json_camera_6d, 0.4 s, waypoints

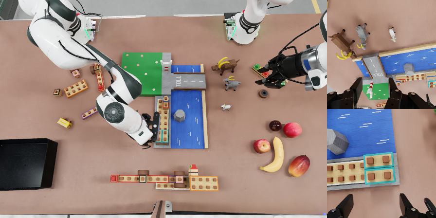R -63 117 947, 28 31 91, -9 95 -30, 80. L 394 -132 796, -42 10 90, -29 93 -24, 49. Camera 1047, -2 -33 -94
{"right": {"position": [-0.063, 0.117, 0.947], "rotation": [0.957, -0.004, -0.290, -0.086, 0.951, -0.298], "gripper": 0.080}, "left": {"position": [0.394, -0.132, 0.796], "rotation": [0.860, 0.363, 0.357, -0.292, 0.926, -0.238], "gripper": 0.049}}

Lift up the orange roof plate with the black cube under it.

{"right": {"position": [-0.181, 0.058, 0.964], "rotation": [0.794, 0.471, -0.384, -0.544, 0.832, -0.105], "gripper": 0.089}, "left": {"position": [0.394, -0.131, 0.796], "rotation": [0.861, 0.363, 0.356, -0.292, 0.926, -0.238], "gripper": 0.048}}
